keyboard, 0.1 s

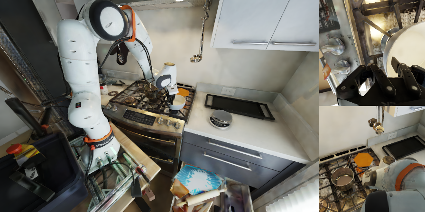R 79 543 750, 7 99 10, 53 -12 84, 39. Camera 648, -1 59 81, 100 2 0

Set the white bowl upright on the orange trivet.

> x1
